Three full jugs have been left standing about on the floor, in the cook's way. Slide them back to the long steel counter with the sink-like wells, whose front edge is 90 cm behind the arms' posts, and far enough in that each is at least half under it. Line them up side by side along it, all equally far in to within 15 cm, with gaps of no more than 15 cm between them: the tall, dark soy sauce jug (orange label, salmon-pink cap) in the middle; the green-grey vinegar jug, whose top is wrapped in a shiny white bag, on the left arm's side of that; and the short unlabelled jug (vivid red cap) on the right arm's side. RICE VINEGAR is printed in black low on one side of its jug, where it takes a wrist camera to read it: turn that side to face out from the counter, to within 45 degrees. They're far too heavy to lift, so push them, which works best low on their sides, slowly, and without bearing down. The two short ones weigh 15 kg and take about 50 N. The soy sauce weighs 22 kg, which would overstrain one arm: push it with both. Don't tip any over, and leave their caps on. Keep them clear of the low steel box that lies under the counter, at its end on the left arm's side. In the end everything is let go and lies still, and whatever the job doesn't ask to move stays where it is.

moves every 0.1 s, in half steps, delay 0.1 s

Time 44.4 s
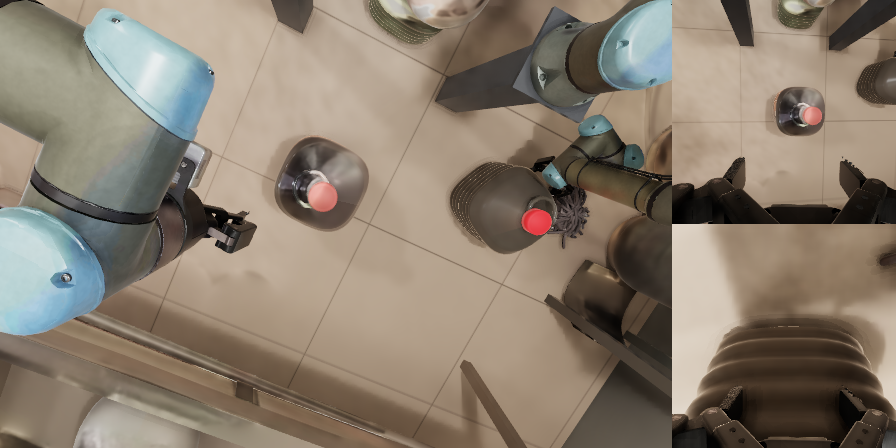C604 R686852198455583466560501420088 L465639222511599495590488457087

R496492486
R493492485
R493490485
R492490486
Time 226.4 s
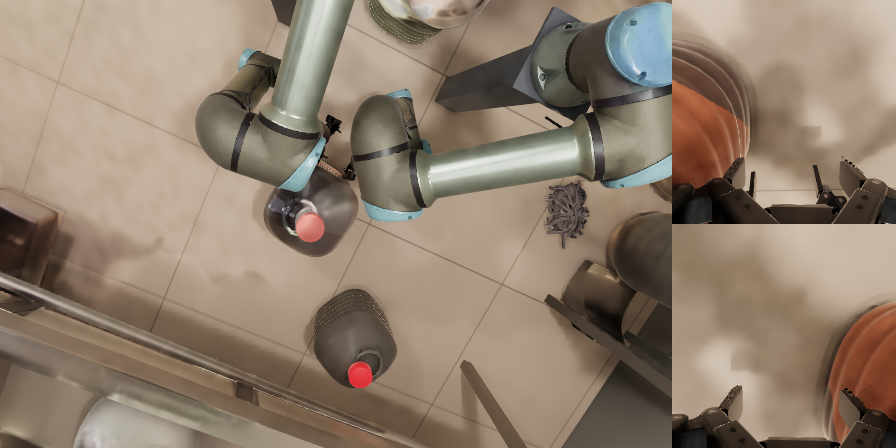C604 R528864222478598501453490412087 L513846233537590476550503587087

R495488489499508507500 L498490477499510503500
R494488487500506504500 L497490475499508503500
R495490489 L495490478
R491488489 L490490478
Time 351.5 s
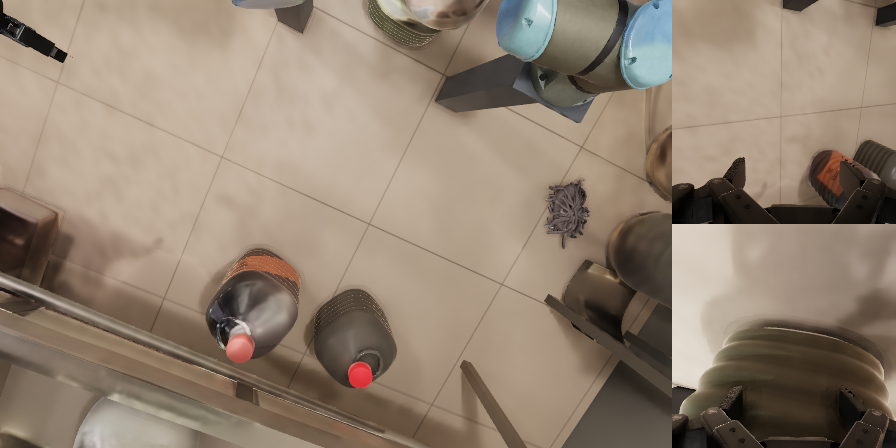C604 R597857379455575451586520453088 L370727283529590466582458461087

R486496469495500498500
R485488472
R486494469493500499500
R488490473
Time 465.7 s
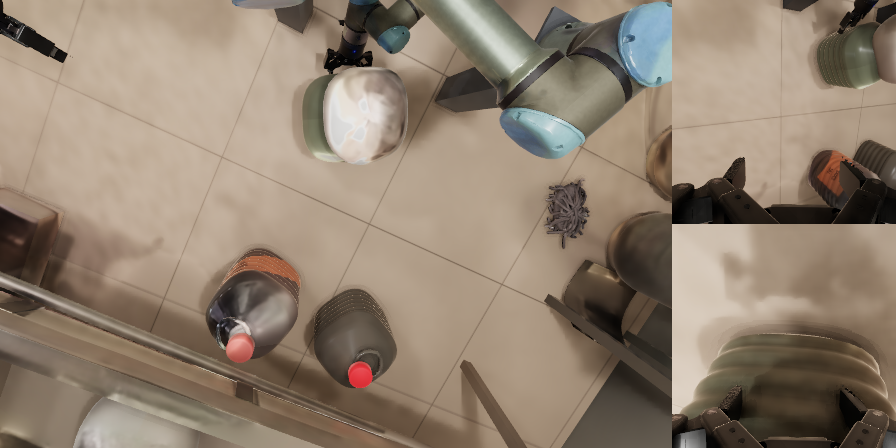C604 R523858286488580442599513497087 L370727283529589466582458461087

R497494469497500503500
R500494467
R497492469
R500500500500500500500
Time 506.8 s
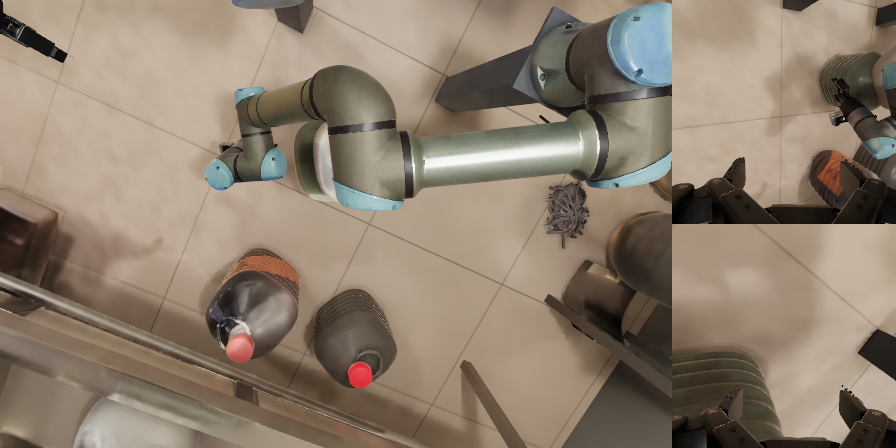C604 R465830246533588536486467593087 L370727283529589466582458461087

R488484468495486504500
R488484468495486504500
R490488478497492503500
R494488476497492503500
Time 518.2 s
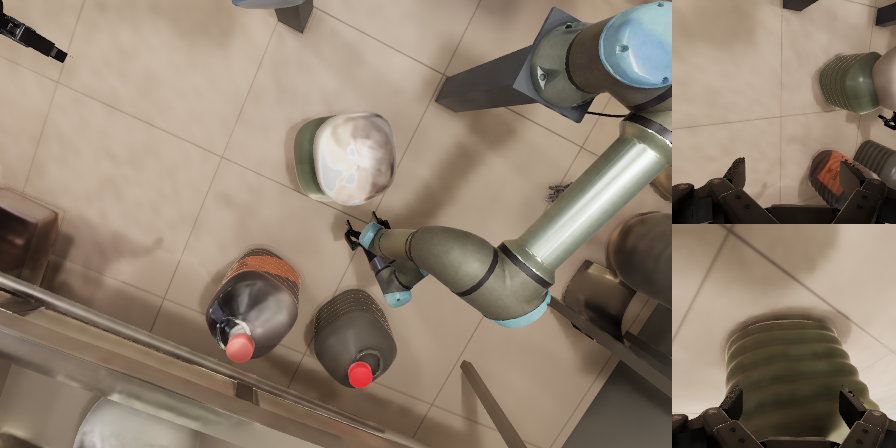C604 R534838177468570564405480475087 L370727283529589466582458461087

R520510504505490498500
R520510506505490498500
R520510506505488498500
R526514508510484498500
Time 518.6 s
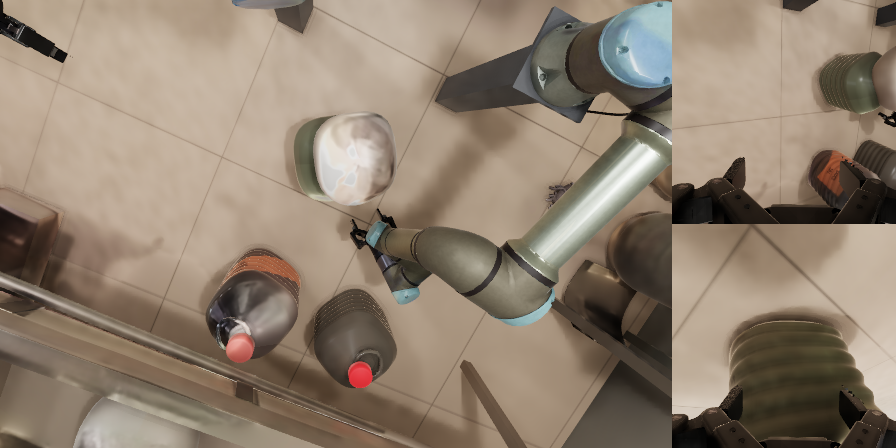C604 R538840178465568565407482468087 L370727283529589466582458461087

R526516510510484498500
R524514509507486497500
R525514511507486497500
R525514513509484496500
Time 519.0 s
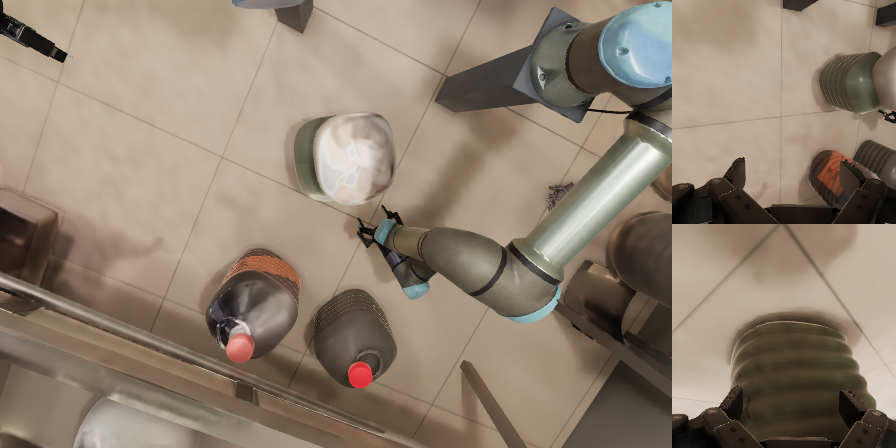C604 R543842179460565565410486458087 L370727283529589466582458461087

R526514514509484496500
R526514514509484496500
R524512513507486497500
R522512514507484497500
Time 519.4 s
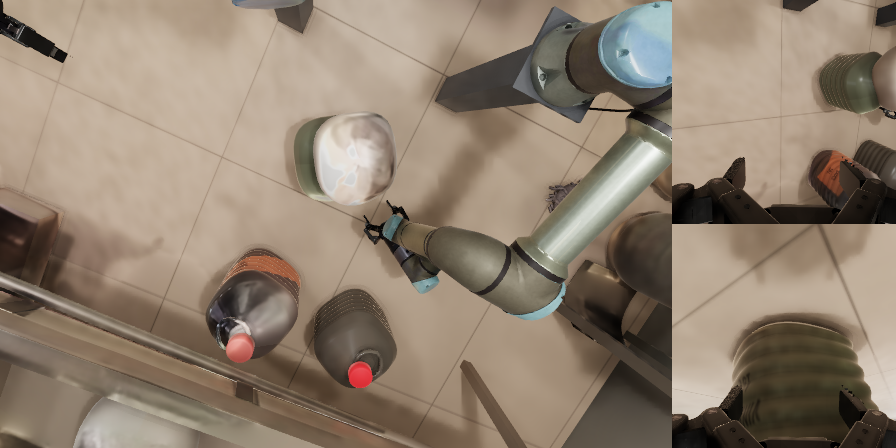C604 R547845182455562564415491449087 L370727283529589466582458461087

R523512516506484495500
R523514518508484494500
R523512518508484494500
R518510516506486495500
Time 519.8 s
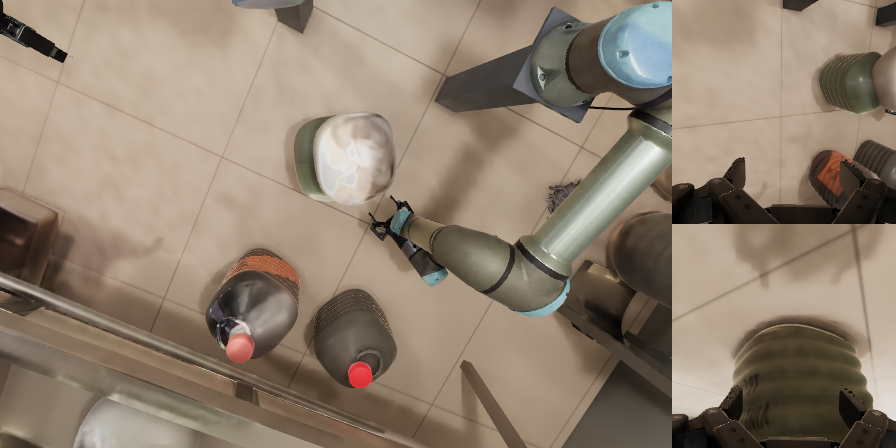C604 R552848185450561562421497439087 L370727283529589466582458461087

R519510518506486495500
R518512520506486495500
R520512524507484492500
R519512522507484492500
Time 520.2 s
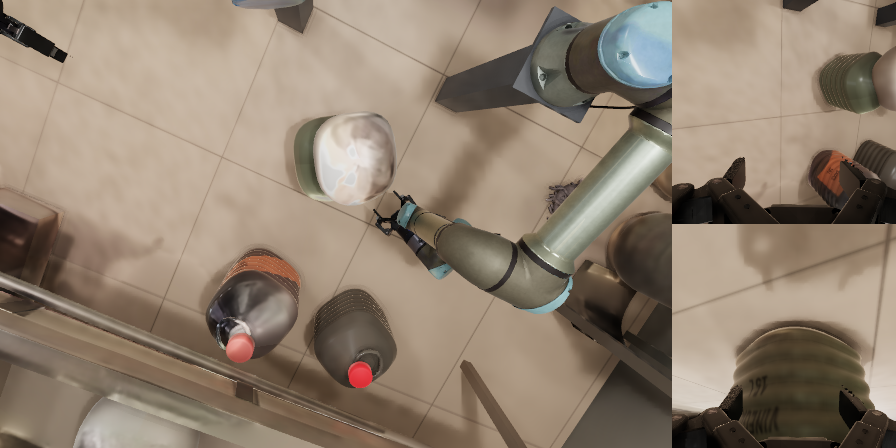C604 R555850189446560559427502432087 L370727283529589466582458461087

R515510518507488492500
R514510520507488492500
R513510523507486490500
R515512528507484490500
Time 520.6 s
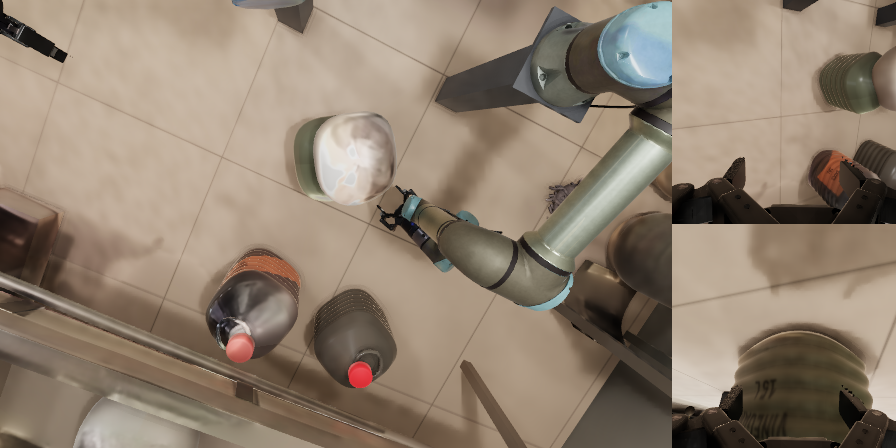C604 R558851192445560558432508427087 L370727283529589466582458461087

R514512527507484490500
R511508519506488493500
R509508520505488491500
R506510524506488489500
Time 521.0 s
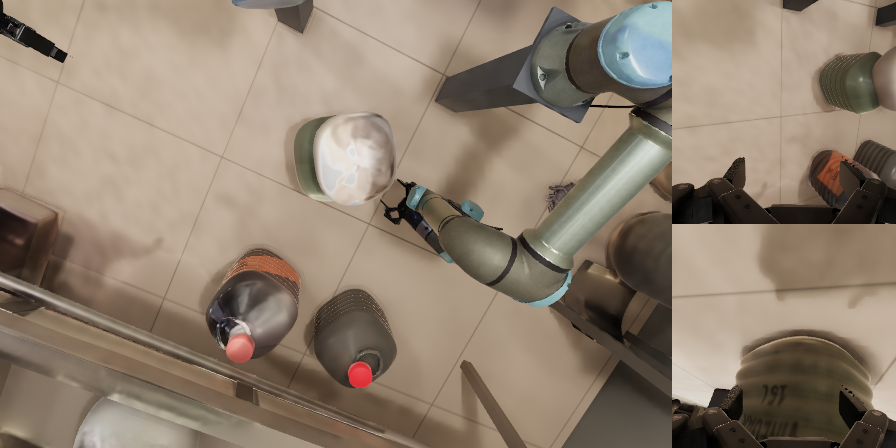C604 R560853196443561555441515421087 L370727283529589466582458461087

R508512532506486484500
R507512530506486484500
R505508520504490489500
R503508521504490489500
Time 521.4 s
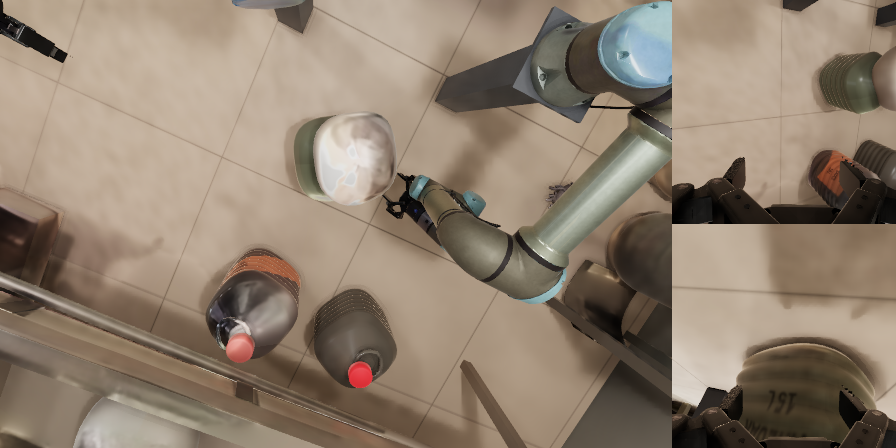C604 R561855201444564552449522417087 L370727283529589466582458461087

R502508523503488488500
R503512531505486482500
R503510527504488485500
R502510528503486483500
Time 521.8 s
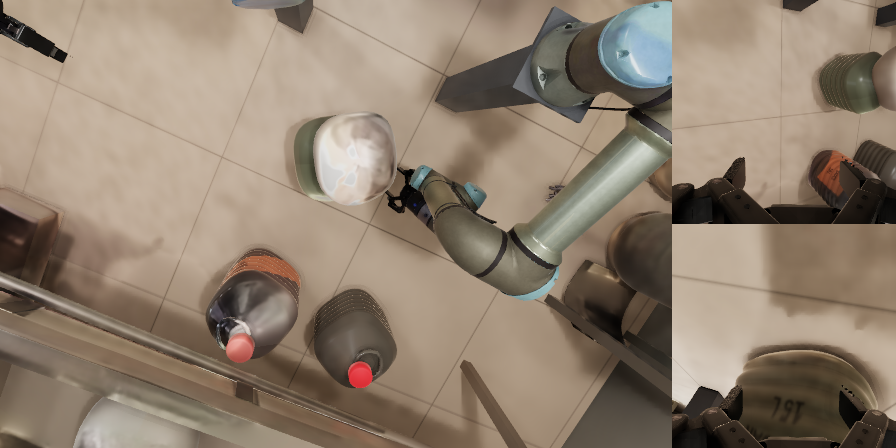C604 R562857206446568550458530414087 L370727283529589466582458461087

R500508529501482482500
R499508531502480479500
R499506522502488486500
R496504521502486486500
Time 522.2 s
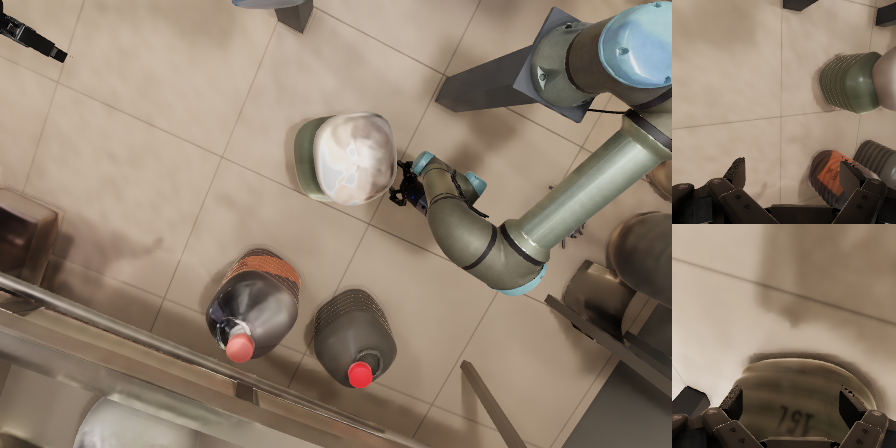C604 R562858211448573545470534411087 L370727283529589466582458461087

R495504524500482485500
R493502529499478483500
R493500527498478486500
R490496526499478487500
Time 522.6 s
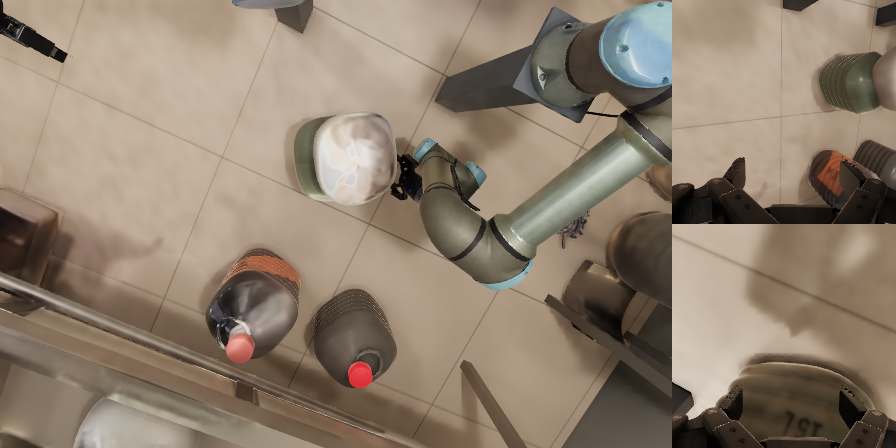C604 R561859215450578539484536408087 L370727283529589466582458461087

R489494525498478490500
R490494522499484492500
R491494519498488496500
R493494519500492500500
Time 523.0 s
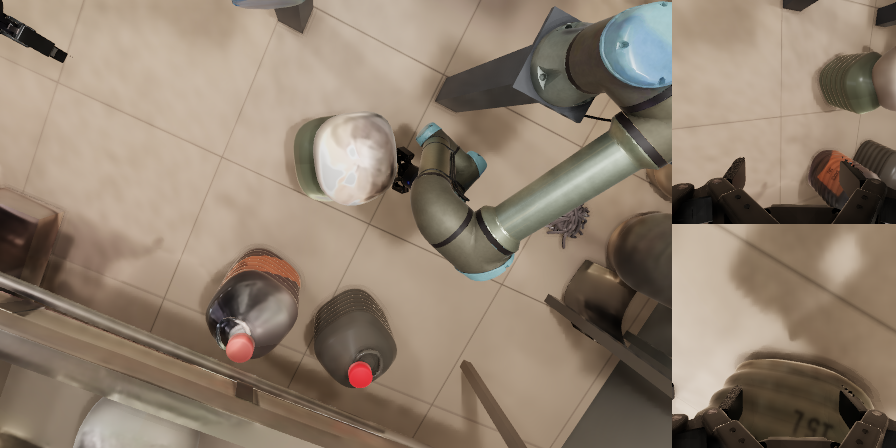C604 R559858220451581532498535407087 L370727283529589466582458461087

R492494517
R494494516500496500500
R493494514498496501500
R495496513
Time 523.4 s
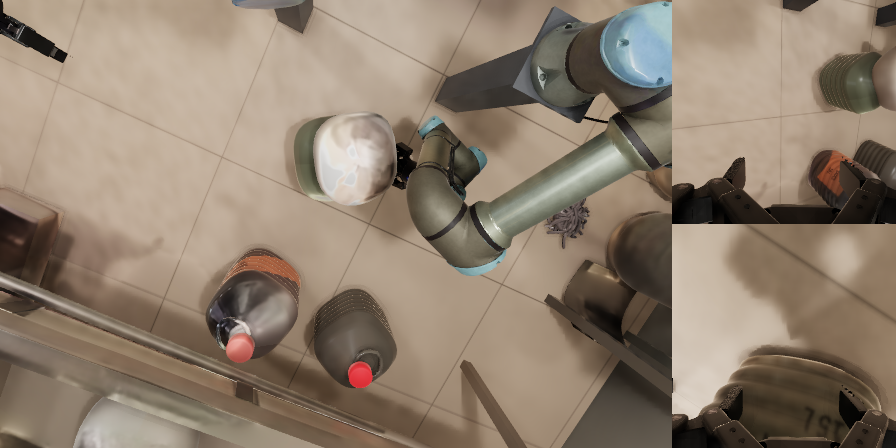C604 R558857222449581530501535406087 L370727283529589466582458461087

R496496511499496503500
R496496511
R497496508
R495496509500498500500
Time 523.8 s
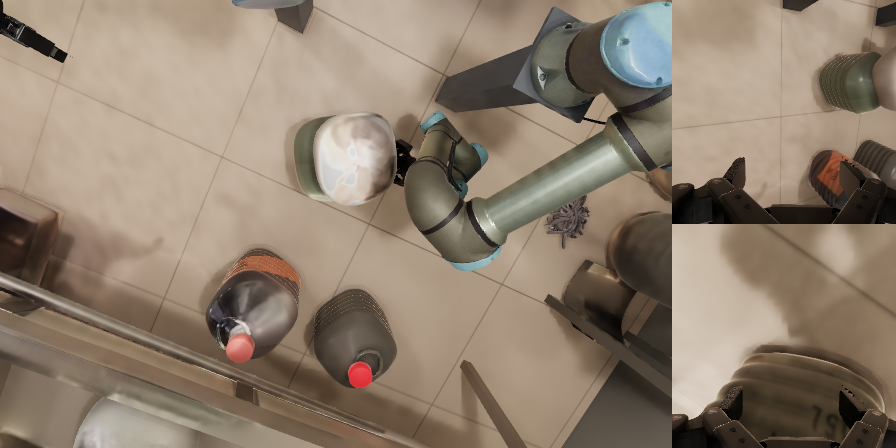C604 R557856224448580528502535406087 L370727283529589466582458461087

R497496508
R497498508
R498498505498498501500
R498498505
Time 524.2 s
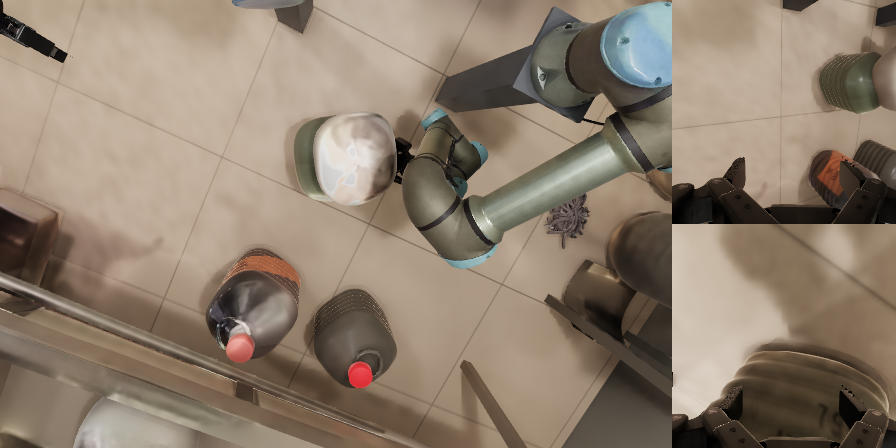C604 R556855226447580528503535406087 L370727283529589466582458461087

R498498505
R498498505
R498498505500498500500
R497498503
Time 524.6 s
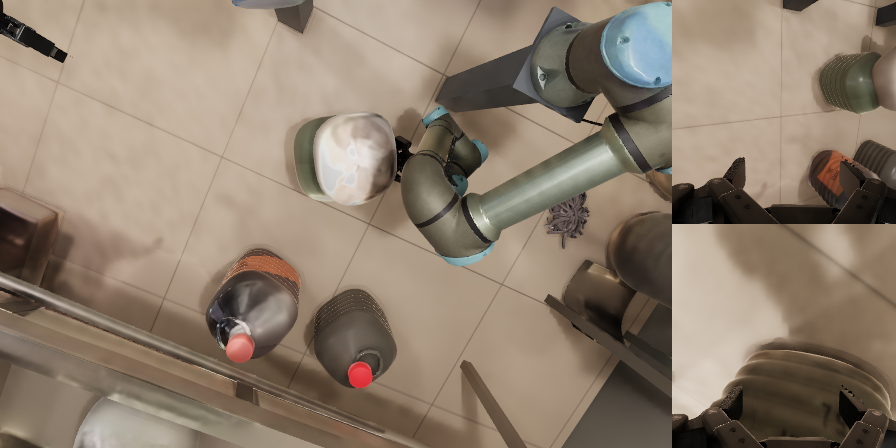C604 R556855227447580527504534406087 L370727283529589466582458461087

R497498503
R497498503500498500500
R498498505
R498498505
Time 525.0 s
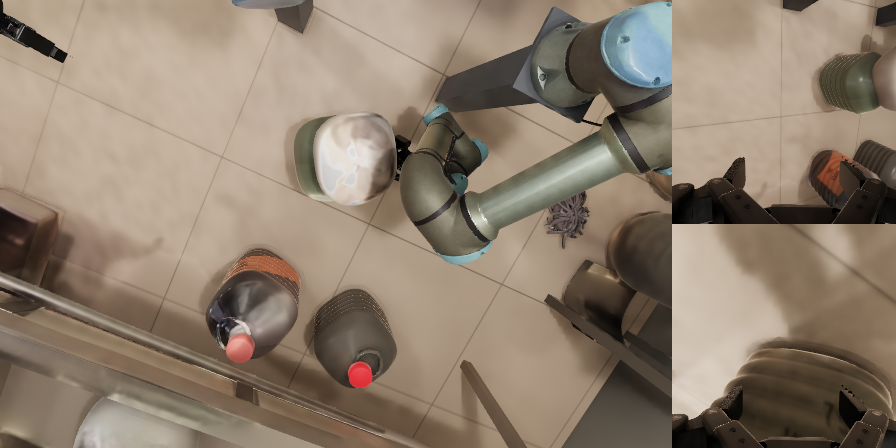C604 R556854227446580526505534406087 L370727283529589466582458461087

R498498505499498503500
R497498503
hold
hold
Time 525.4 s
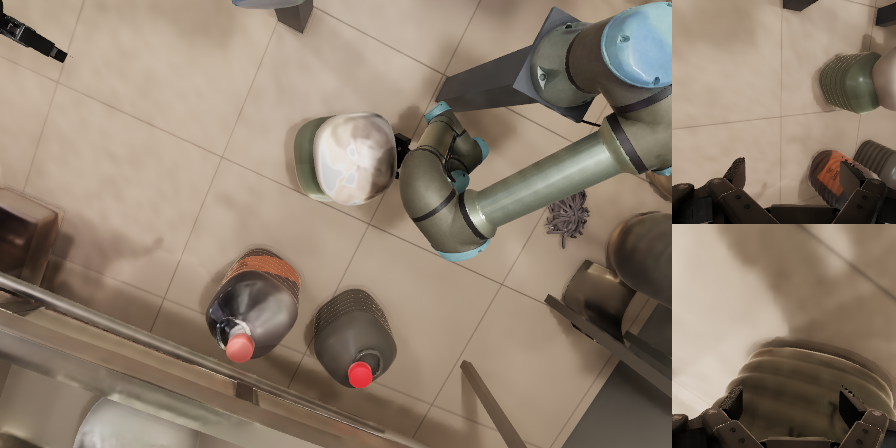C604 R555854228445580525506534406087 L370727283529589466582458461087

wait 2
R490498498499502498500
R479498496
R472498497
R471500498
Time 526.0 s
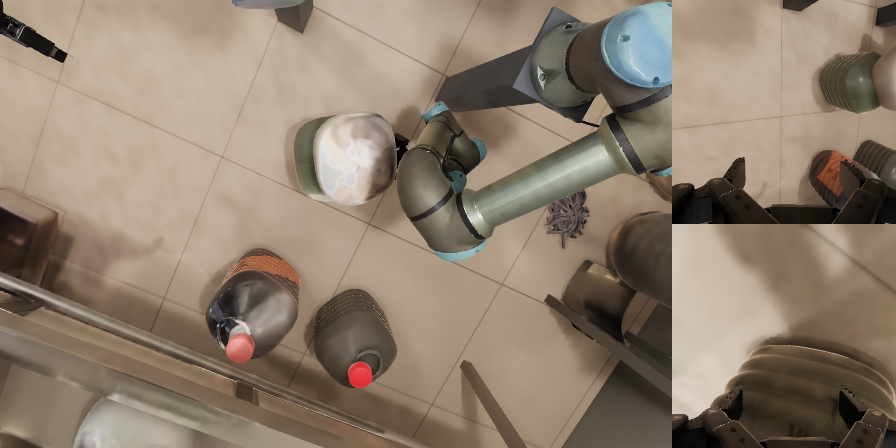C604 R553854228446580526506534406087 L370727283529589466582458461087

R473496494
R475494494
R481492493
R487494495
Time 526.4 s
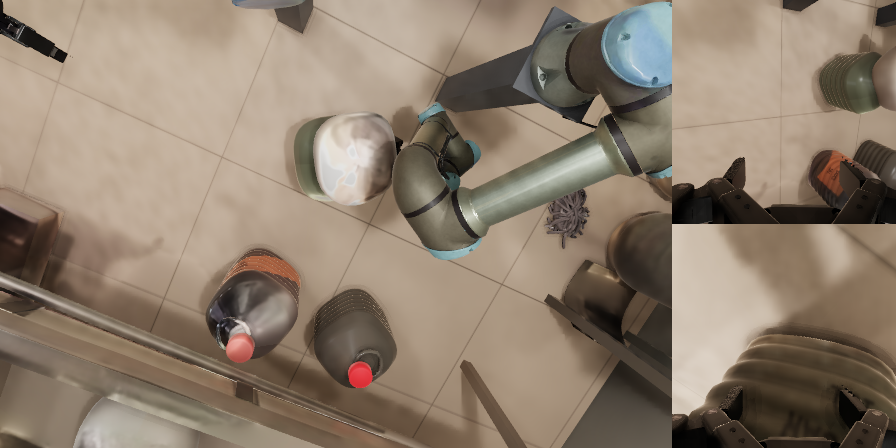C604 R549853227446580526506534406087 L370727283529589466582458461087

R490492493
R490492493
R490494493
R488494492
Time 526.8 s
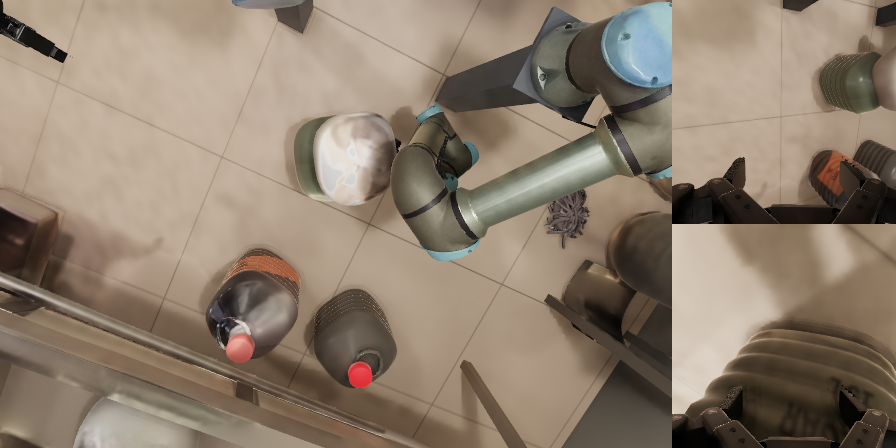C604 R547853227446580526506534406088 L370727283529589466582458461087

R484494494
R481492493
R479492492497500503500
R475490489495500504500
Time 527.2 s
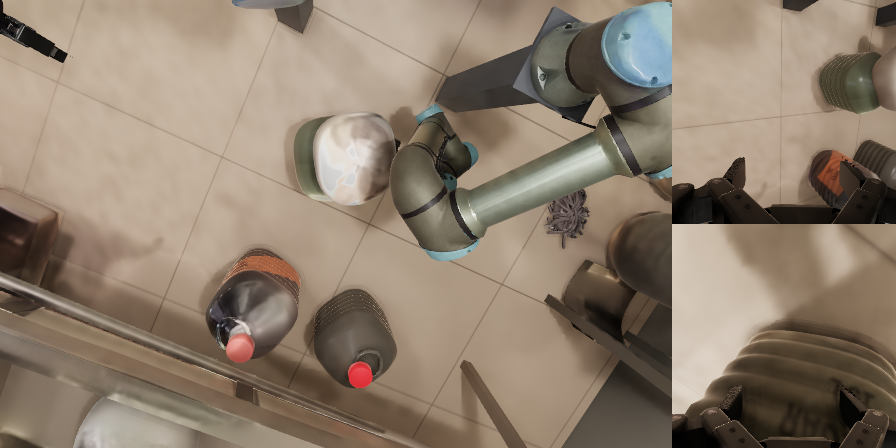C604 R547853227447581526506534406088 L370727283529589466582458461087

R473492493495500504500
R469488490494500505500
R465490491493500503500
R467488491494500505500
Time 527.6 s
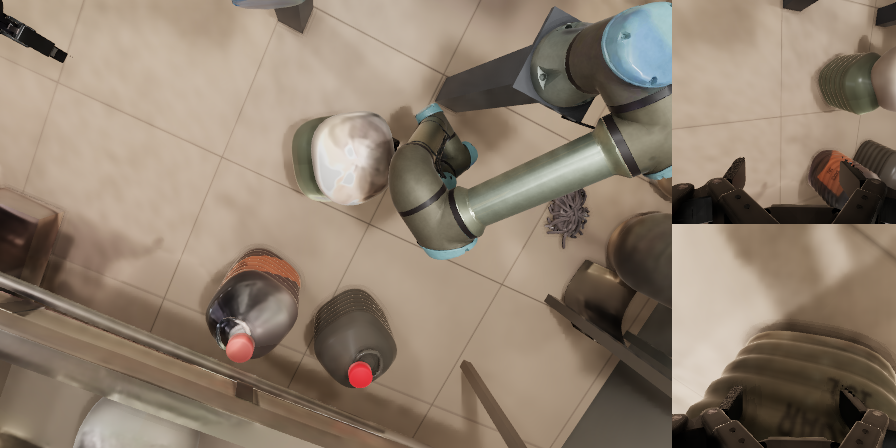C604 R547852227446581525506533406087 L370727283529589466582458461087

R465490491494498505500
R467488491494498505500
R464490492494498505500
R500500500500500500500
